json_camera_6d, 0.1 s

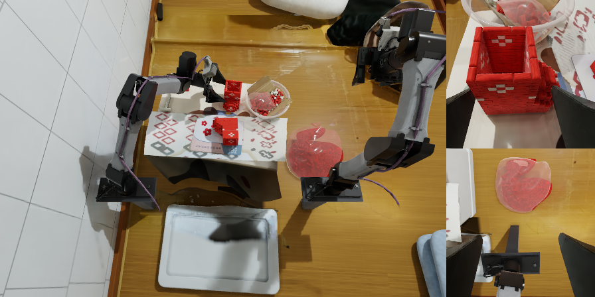R 465 -215 822, 1 -9 100, 100 1 -1, 87. L 9 -247 1108, 97 22 5, -18 90 -39, 86. Camera 991, -2 -38 -92
{"right": {"position": [0.465, -0.215, 0.822], "rotation": [0.013, -0.996, -0.094, 1.000, 0.014, -0.008], "gripper": 0.087}, "left": {"position": [0.009, -0.247, 1.108], "rotation": [0.133, -0.372, -0.919, -0.181, 0.902, -0.391], "gripper": 0.086}}

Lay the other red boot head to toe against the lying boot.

{"right": {"position": [0.465, -0.215, 0.822], "rotation": [0.013, -0.995, -0.094, 1.000, 0.014, -0.009], "gripper": 0.087}, "left": {"position": [0.012, -0.255, 1.107], "rotation": [0.136, -0.358, -0.924, -0.154, 0.914, -0.376], "gripper": 0.087}}
